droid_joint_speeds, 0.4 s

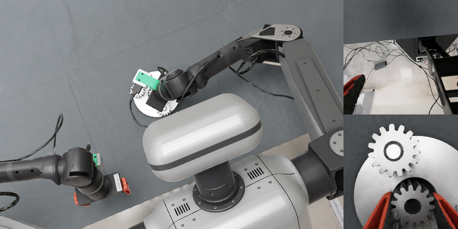R joints 9 163 -64 -49 -85 60, 356 4 23, 26 22 -94, 64 -77 0, 41. L joints -28 129 -19 -1 87 -102, 129 229 166, -29 -4 -96, -11 -99 7, 97. Camera 67 83 1316, 16 -7 -98, -40 -92 0

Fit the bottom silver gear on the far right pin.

[0.09, 0.00, 0.08, 0.08, -0.05, 0.06, 0.72, 0.00, 0.00, 0.00, 0.00, 0.00, 0.00, 0.00]
